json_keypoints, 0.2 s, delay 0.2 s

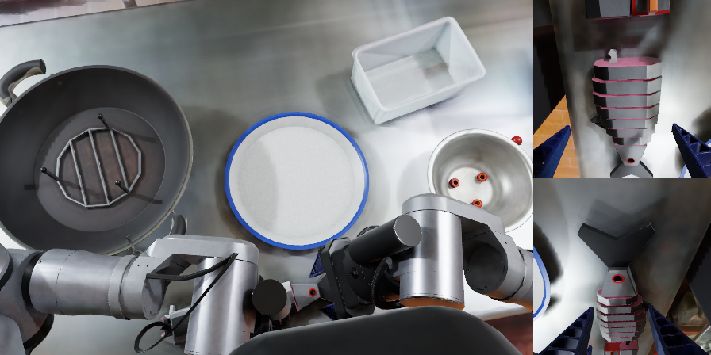R 188 -83 73, -2 29 -96, -100 -7 0, 52. L 174 24 68, -5 -5 -100, 100 6 -6, 99. Camera 155 11 838, 30 -5 -95, -17 -99 0
{"right": {"points": [190.6, -118.0, 187.8, 223.9, -80.9, 72.8, 151.6, -86.1, 73.0]}, "left": {"points": [180.6, 30.3, 187.8, 233.4, 27.5, 64.8, 114.9, 21.0, 71.5]}}

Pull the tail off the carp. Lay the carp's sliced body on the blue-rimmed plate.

{"right": {"points": [192.4, -125.0, 170.9, 225.5, -91.1, 55.0, 153.9, -96.2, 55.3]}, "left": {"points": [178.6, 17.5, 171.9, 238.2, 21.7, 51.8, 118.5, 13.0, 52.1]}}
